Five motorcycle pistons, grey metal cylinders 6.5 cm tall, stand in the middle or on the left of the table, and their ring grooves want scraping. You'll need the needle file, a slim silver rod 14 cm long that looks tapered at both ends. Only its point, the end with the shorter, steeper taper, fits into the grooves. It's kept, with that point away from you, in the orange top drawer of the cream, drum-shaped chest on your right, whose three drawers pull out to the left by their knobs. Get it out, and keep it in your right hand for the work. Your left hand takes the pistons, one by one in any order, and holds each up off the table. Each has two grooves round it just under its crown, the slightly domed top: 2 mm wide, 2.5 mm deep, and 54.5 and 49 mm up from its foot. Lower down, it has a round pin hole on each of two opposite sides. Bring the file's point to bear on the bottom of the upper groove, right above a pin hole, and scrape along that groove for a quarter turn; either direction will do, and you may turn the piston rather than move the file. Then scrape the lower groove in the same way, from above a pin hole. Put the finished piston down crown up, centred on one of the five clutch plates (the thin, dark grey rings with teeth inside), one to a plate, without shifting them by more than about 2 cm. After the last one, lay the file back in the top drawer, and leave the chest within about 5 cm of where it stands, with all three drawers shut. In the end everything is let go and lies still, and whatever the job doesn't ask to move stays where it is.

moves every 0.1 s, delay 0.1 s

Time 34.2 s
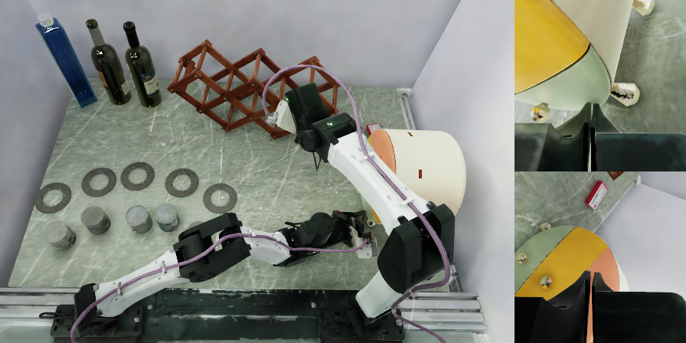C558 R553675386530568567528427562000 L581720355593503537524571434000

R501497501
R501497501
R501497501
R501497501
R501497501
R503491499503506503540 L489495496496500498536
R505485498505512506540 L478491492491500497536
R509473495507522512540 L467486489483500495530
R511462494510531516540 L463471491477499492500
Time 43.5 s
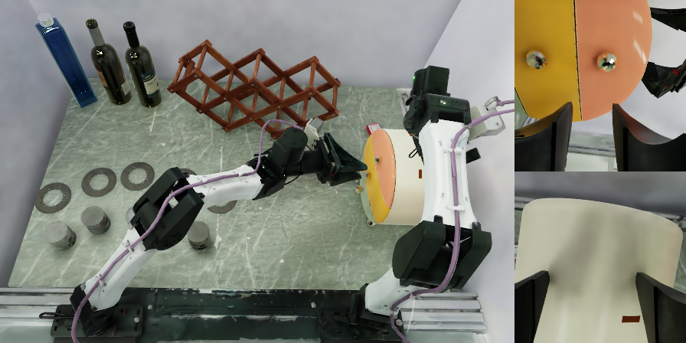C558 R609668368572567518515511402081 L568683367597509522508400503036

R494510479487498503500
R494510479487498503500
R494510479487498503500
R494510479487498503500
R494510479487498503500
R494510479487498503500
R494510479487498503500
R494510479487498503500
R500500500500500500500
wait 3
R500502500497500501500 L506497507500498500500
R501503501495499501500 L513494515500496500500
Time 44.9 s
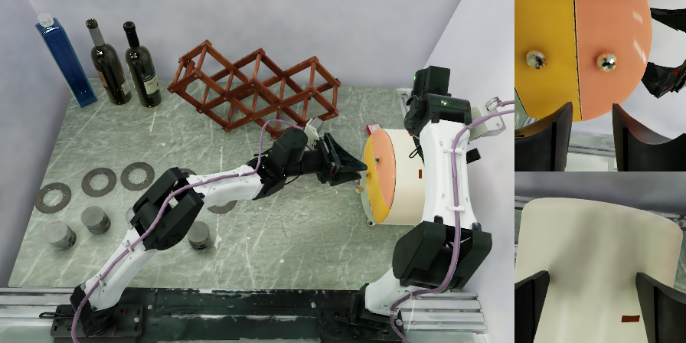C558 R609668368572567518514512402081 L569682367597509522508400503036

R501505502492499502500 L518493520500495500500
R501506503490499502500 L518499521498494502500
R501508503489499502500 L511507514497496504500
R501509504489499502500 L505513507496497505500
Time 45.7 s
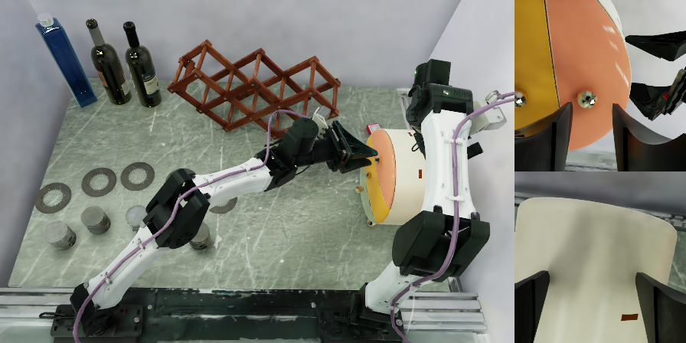C558 R609667368570570514515505401081 L574679374596507528507400501036

R501511503494500502500 L501506498
R501511503495500501500 L501504498
R501511503495500501500 L501503498
R501511503495500501500 L501502498
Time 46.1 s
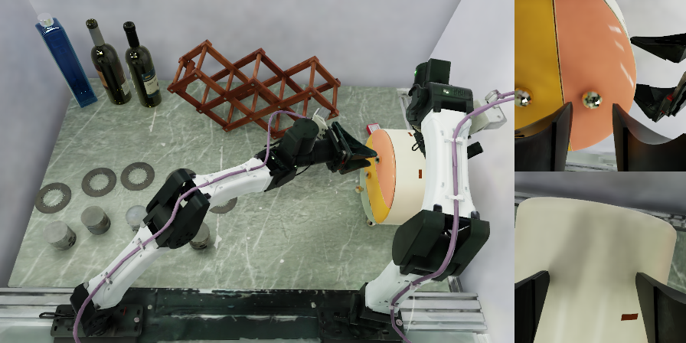C558 R609667368570570514515504401081 L574680374596508528508400502036

R501511503495500501500 L501502498
R501511503495500501500 L500502499
R501511503495500501500
R501511503495500501500
R501511503495500501500
R501511503495500501500 L504501500
R501511503495500501500 L509501499
R501511503495500501500 L514501499
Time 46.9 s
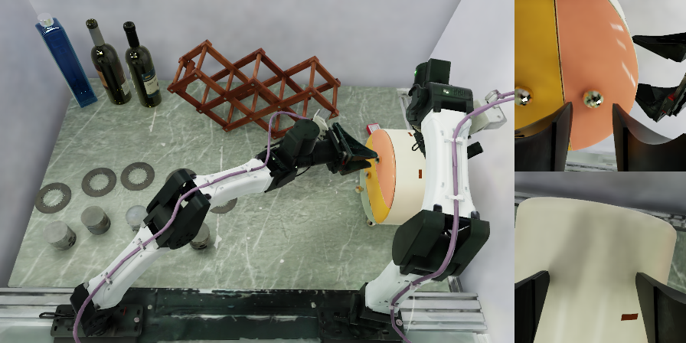C558 R609667368570570514515504401081 L575680374596509528508400503036

R501511503495500501500 L516498497
R501511503495500501500 L516495497
R501511503495500501500 L514494497
R500511503495499502500 L510494499
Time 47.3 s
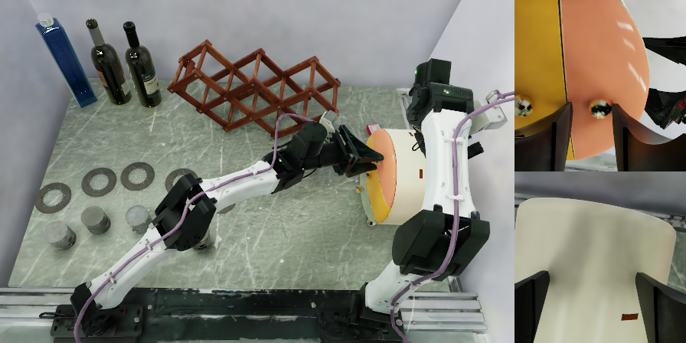C558 R610667368571569513515504401081 L579681374596509527508400503036

R498512503495499502500 L507497497
R496512503495498503500 L505498496
R496512503495498503500 L505498496
R496512503495498503500 L505498496
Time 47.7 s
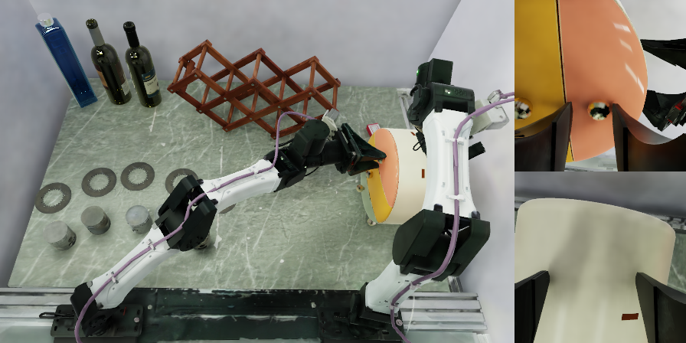C558 R610667368571569513514504401081 L580681374596509527509400503036

R496512503495498503500 L505498496
R496512503495498503500 L505498496
R495512503494498503500 L504498497
R495513503494498503500 L504499497
R494513503494498503500 L503499497
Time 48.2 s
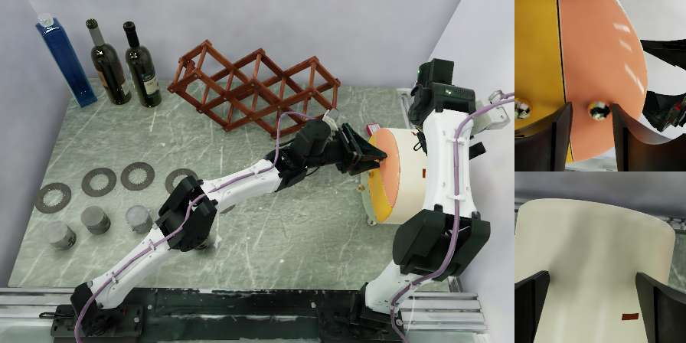C558 R611667368572569513514505401081 L580680374596510528509400503036

R494513503494498503500 L503499497
R494513503494498503500 L503499497
R494513503494498503500 L503499497
R494513503494498503500 L503499497
R494513503494498503500 L503499497
R494513503494498503500 L503499497
R494513503494498503500 L503500497
R494513503494498503500 L503499497
R494513503494498503500 L503499497500500499464
R494513503494498503500 L503499497500500499464
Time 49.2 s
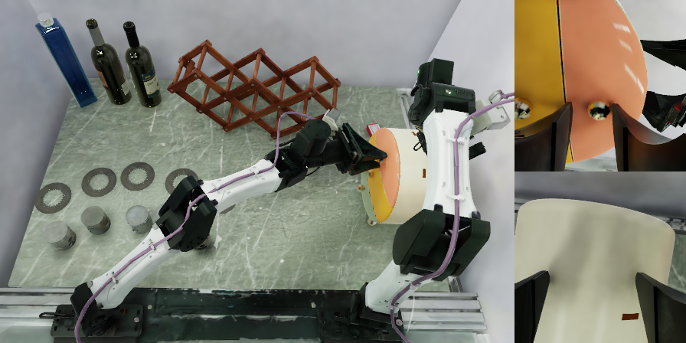C558 R611667368572569513514504401081 L581680374595510528509400503030

R494512503495498503500 L503500496500500500476
R495511503495498503500 L502501496500501500480
R495512503495498503500 L502501496500501500480
R495511503495498503500 L502501496500501500480
R494511503495498503500 L502501496
R495511503495498503500 L502501496
R495511503495498503500 L502501496
R495511503495498503500 L502501496
R495511503495498503500 L502501496
R495511503495498503500 L502501496
R495511503495498503500 L502501496
R495511503495498503500 L502501496
R495511503495498503500 L502501496
R495511503495498503500 L502501496
R495511503495498503500 L502501496
R495511503496498502500 L502501496
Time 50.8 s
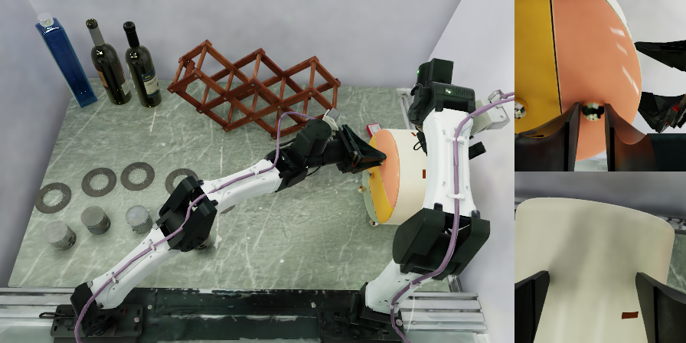C558 R611667368572569512514503401081 L581680374595509529509400503021

R495511503495498502500 L502501496
R501511503496498503500 L499501497
R508512503496498503500 L496501498
R507512504496498503500 L493501499
R506511503496499502500 L491501500
R504511503496499501500 L491500499
R504511502496500501500 L491500500
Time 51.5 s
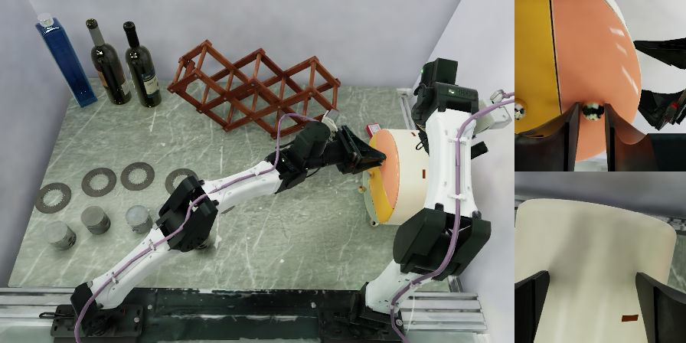C558 R611667369570570513515504401081 L581680374595507530506400503021

R504511502496500501500 L491500500
R504511502496500501500 L491501500500502503490
R504511502496500501500 L491501500500502503490
R504511502496500501500 L491501500500502503490
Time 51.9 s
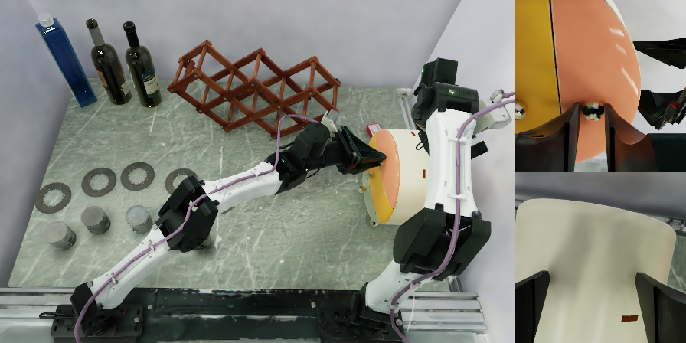C558 R611667369570570514516503401081 L581680374595506530506400503021

R504511502496500501500 L492500499500502503490
R503511502496500501500 L492501499499503504490
R504511502496500501500 L492501499499503504490
R504511502496500501500 L492501500499504504490
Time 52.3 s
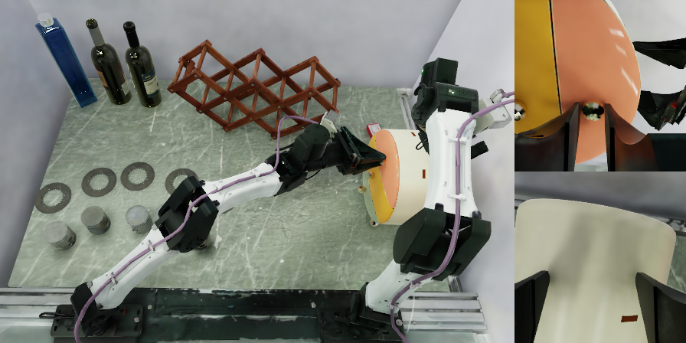C558 R611667369570570514516503401081 L581680374595506532505400503021

R504511502496500501500 L492501499499504504490
R503511502496501501500 L492501499499504504490
R503511502496501501500 L492501499499504504490
R505513501496501501500 L491501499499504504490
R506515501496501501500 L489501499499504504490
R507515501496501501500 L488501499499504504490
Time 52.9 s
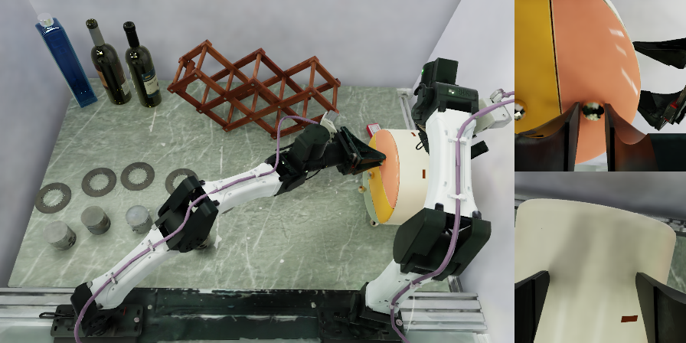C558 R612667369570570514516503401081 L580680374595506532505400503021

R506515500496501501500 L487501499500504503490
R505514500496501501500 L489501498500505503490
R505514500496501501500 L490501498500505503490
R505514500496501501500 L492501498500505503490
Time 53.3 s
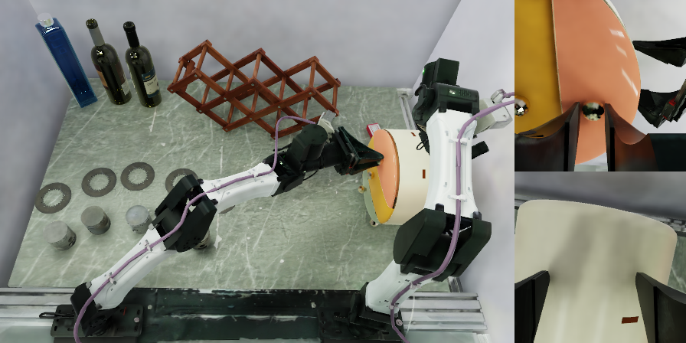C558 R612667369570570514516504401081 L579680374594506532505400503021

R505514500495501501500 L492501498500505503490
R505514500495501501500 L492501498500505503490
R505514500495501501500 L493501498500505503490
R505514500495501501500 L493501498500505503490
R505514500495501501500 L493501498500505503490
R505514500495501501500 L493500498500505503490
R505514500495501501500 L493500498500505503490
R505514500495501501500 L493500498500505503490
R505514500495501501500 L493500498500505503490
R505514500495501501500 L493501498500505503490
R506514500495501501500 L487501499500505503490
R507514500495501501500 L482501499500505503490
R507514500495501501500 L478501500500505503490
R507514500495501501500 L477500500500505503490
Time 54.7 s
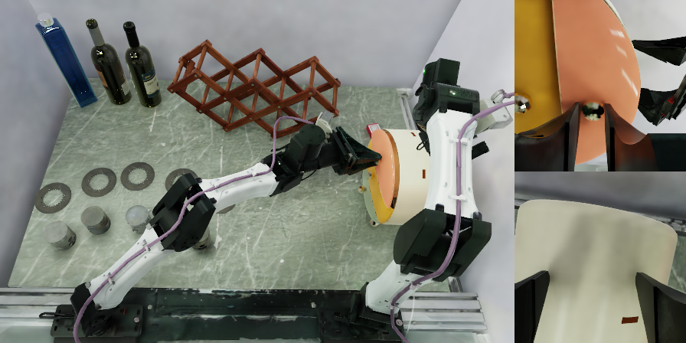C558 R612667369570570514516504401081 L577680374594506533506400503021

R507514500495501500500 L477500501500505503490
R507514500495501500500 L476500501500505503490
R507514500495501500500 L475500502500505503490
R506514500495501500500 L475500502500505503490
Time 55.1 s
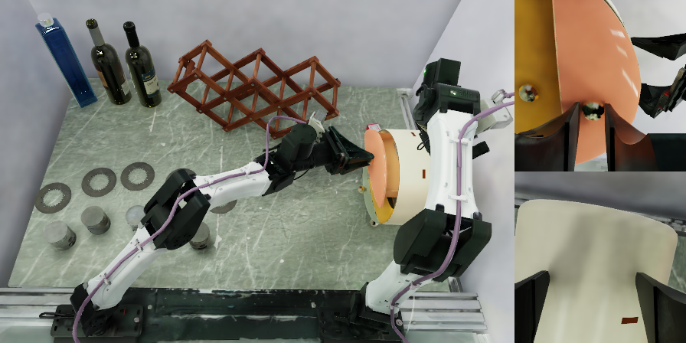C558 R612667369569570515517504402081 L573680375594507533506400503021

R506514500495502500500 L475500502500505502490
R506514500495502500500 L476500503500505502490
R506514500495502500500 L480500503500505502490
R506514500496502500500 L485499503500504502490
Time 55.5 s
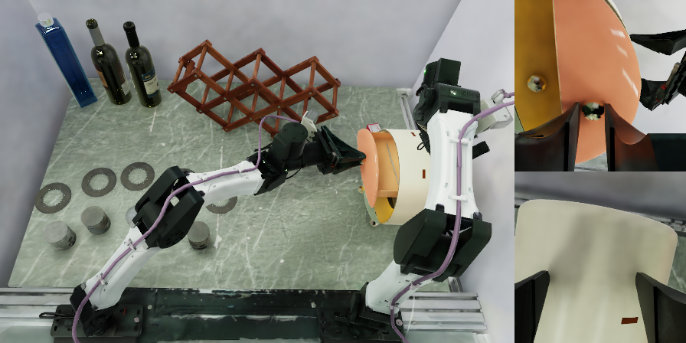C558 R612667369569570515517504402081 L568680375595507532506400503021

R506514500495502500500 L488499503500504502490
R506514500495502500500 L489499503500504502490
R506514500495502500500 L489499503500504502490
R506514500495502500500 L489499503500504502490
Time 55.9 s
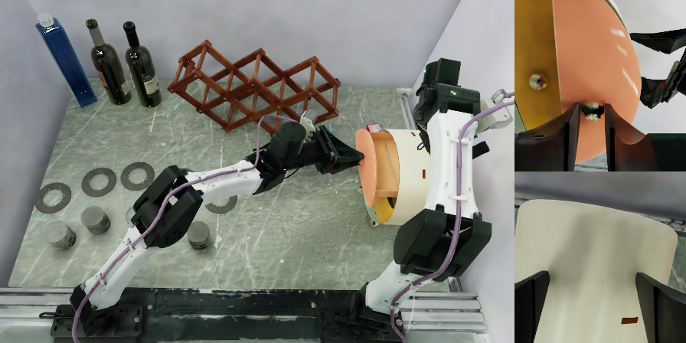C558 R612667369569570515517504402081 L567680375595507531506400504021

R506514500495502500500 L490499502500503502490
R506514500495502500500 L493500502
R506514500495502500500 L496499502
R506514500495502500500 L498499502
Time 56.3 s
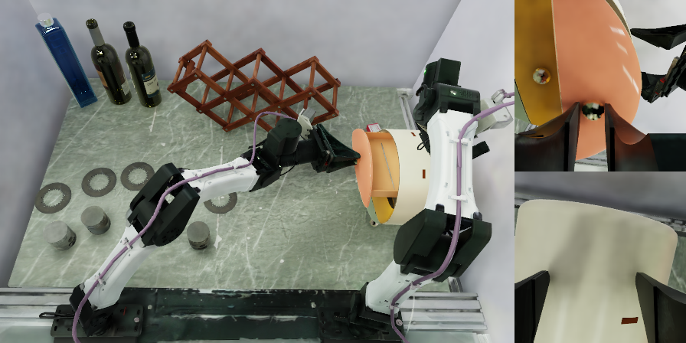C558 R612667369569570515517504402081 L565680375596509527508400504021

R506514500495502500500 L499499502
R506514500495502500500 L500499502
R506514500495502500500
R506514500495502500500 L500499502
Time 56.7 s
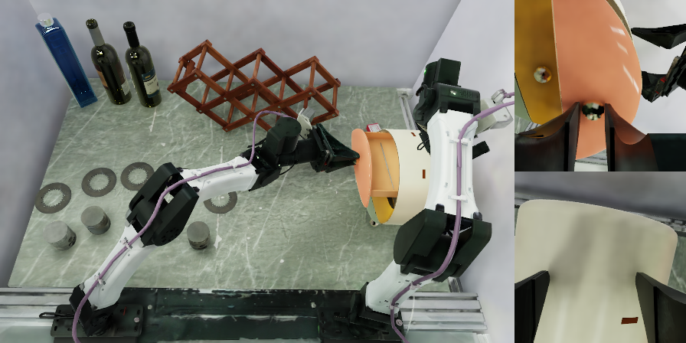C558 R612667369569570515517504402081 L565680375596509527509400504021

R507514500495502500500 L500499502
R506514500495502500500 L500499502
R506514500495502500500 L500499502
R506514500495502500500 L500499502
R506514500495502500500 L500499502
R506514500495502500500
R506514500496502500500 L489500502
R506514500495502500500 L479499502
R506514500495502500500 L469499503
R506514500495502500500 L466499503
R506514500495502500500 L470499503
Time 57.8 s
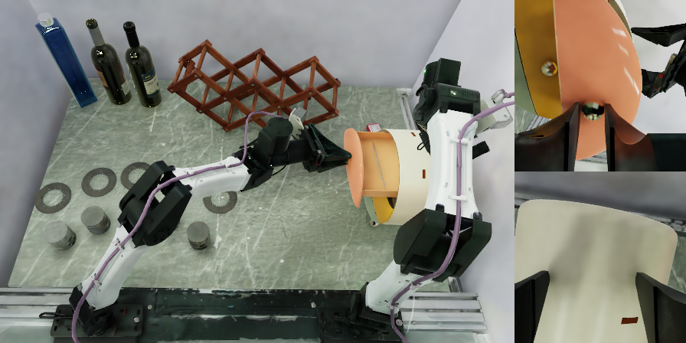C558 R612667369569570515517504402081 L559680375595511529510401504021

R506514500495502500500 L475498503
R506514500495502500500 L481498503
R506514500495502500500 L485498503
R506514500495502500500 L490498503
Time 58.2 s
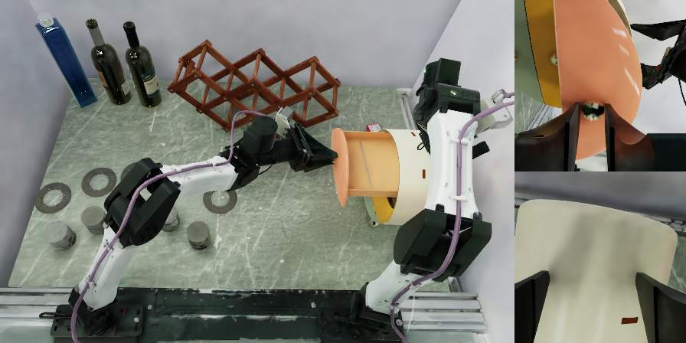C558 R612667369569570515517504402081 L551680375595511529510401504021

R506514500495502500500 L494498503
R506514500495502500500 L496498503501501498514
R506514500495502500500 L497498503501501498512
R506514500495502500500 L497498503501501498511
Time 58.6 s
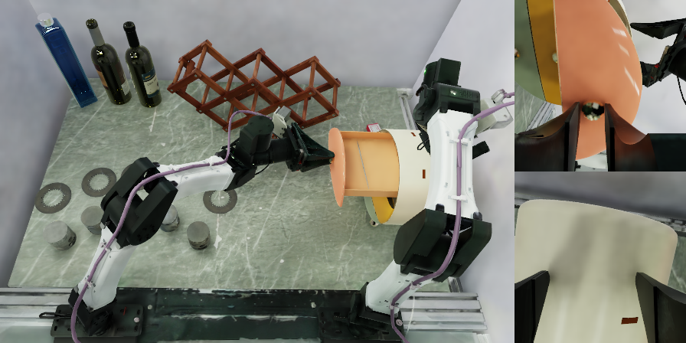C558 R612667369569570515517504402081 L549681375595511528510401505027

R506514500495502500500 L502493500502500497500
R506514500495502500500 L508491493502502497500
R506514500495502500500 L509491491502502497500
R504505500496502500500 L496490489502502497500
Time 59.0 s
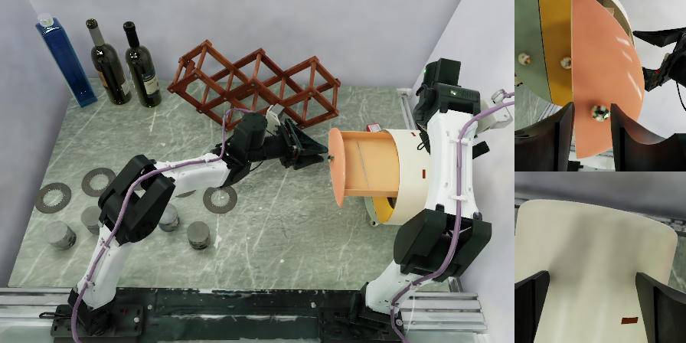C558 R612667369569570515517504402081 L547682378595512529511401505032

R502497500495502500500 L481490489502501497500
R499484499495501500500 L456491489505504503500
R496472499496501500500 L439486489510508507500
R491468499499498500460 L427479496518514513500
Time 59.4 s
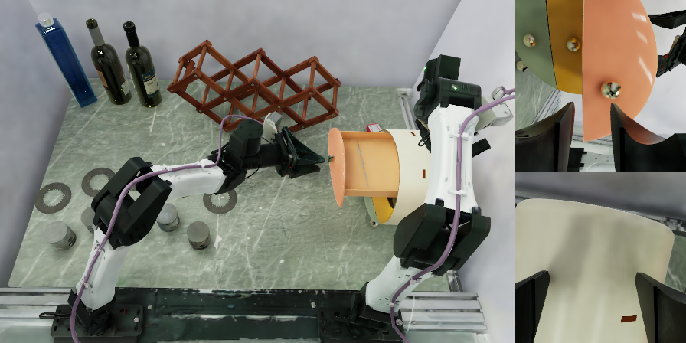C558 R612667369568572511517498401081 L542684372596514525513401504032

R487465499502495499460 L422483498523519520500
R483469502506489499460 L423496493524524526500
R479472508508483499483 L425509487522527531500
R473476513509476501488 L424514482521528533500
